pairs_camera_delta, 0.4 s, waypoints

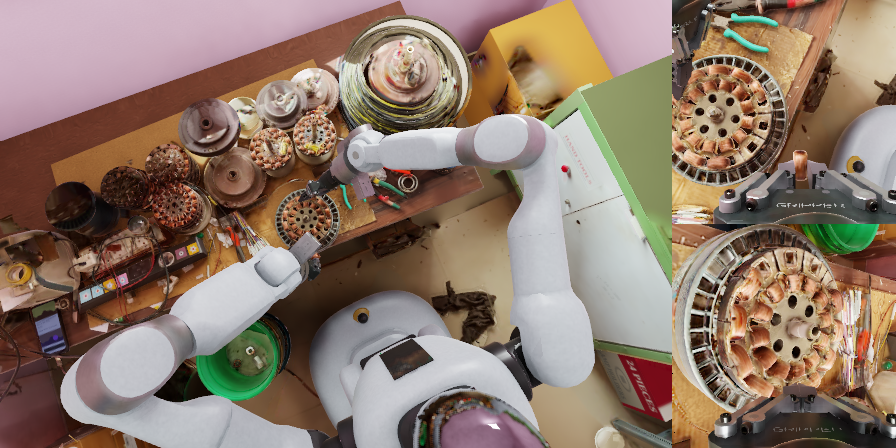R -97 -65 1265, -61 35 71, -68 24 -70, 0. L -54 85 1164, 22 -4 97, 71 69 -13, 12. Camera 1735, 0 -16 -99

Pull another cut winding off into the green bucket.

R: position x=+4 y=+1 z=+6 rotation rx=+0.3 ry=+0.8 rz=-0.1 | L: position x=-53 y=+17 z=+41 rotation rx=-1.9 ry=-1.8 rz=-5.0 grip=-12
